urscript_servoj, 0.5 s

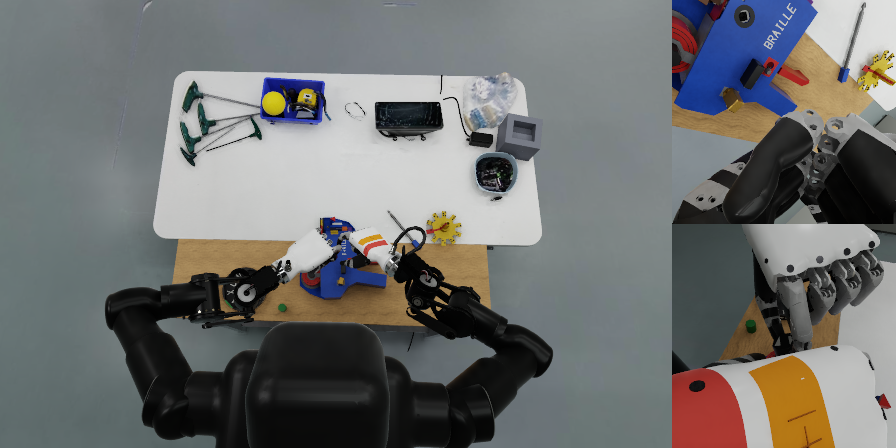R joints 30 -33 35 112 -87 5 -28, 334 -29 208, -21 81 -55, 96 28 4, 32, tips -41 125 185, -43 178 202, -46 125 145, -65 132 133, -87 137 128. L joints -45 29 -5 -107 126 7 28, 330 -10 196, 3 -56 -83, 61 -64 46, 23, tips 36 109 196, 39 167 208, 41 119 149, 61 124 139, 84 127 136. Camera 79 -25 1306, 29 1 -96, 4 -100 0
servoj([0.5237, -0.5718, 0.6116, 1.9514, -1.5177, 0.0875, -0.4879]) # right
rq_move(171) # right
set_thumb([-0.041, 0.125, 0.185]) # right
set_index([-0.043, 0.178, 0.202]) # right
set_middle([-0.046, 0.125, 0.145]) # right
set_ring([-0.065, 0.132, 0.133]) # right
set_little([-0.087, 0.137, 0.128]) # right
servoj([-0.7839, 0.5053, -0.0936, -1.8709, 2.2065, 0.1203, 0.4811]) # left
rq_move(197) # left
set_thumb([0.036, 0.109, 0.196]) # left
set_index([0.039, 0.167, 0.208]) # left
set_middle([0.041, 0.119, 0.149]) # left
set_ring([0.061, 0.124, 0.139]) # left
set_little([0.084, 0.127, 0.136]) # left

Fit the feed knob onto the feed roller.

servoj([0.5149, -0.8130, 0.6657, 1.9867, -1.5052, 0.1576, -0.3512]) # right
rq_move(152) # right
set_thumb([-0.041, 0.126, 0.185]) # right
set_index([-0.043, 0.177, 0.202]) # right
servoj([-0.7554, 0.5024, -0.1259, -1.8684, 2.2209, 0.1026, 0.4682]) # left
rq_move(255) # left
